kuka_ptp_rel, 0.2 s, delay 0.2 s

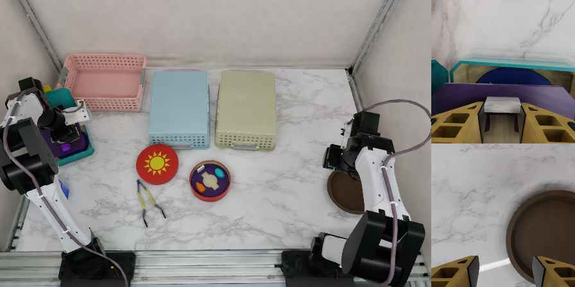R joints -15 71 52 -52 0 -1, 256 -378 127, 32 -9 -94, -27 -96 0, 45. L joints 25 119 90 -50 14 89, 415 442 64, 27 -17 -95, -89 -42 -18, 26. Camera -170 -2 969, 51 -2 -86, -1 -100 1

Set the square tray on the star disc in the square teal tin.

L: PTP_REL {A1 -0.66, A2 -0.53, A3 -0.77, A4 -0.21, A5 -0.12, A6 0.13}
L: GRIP(0.0)
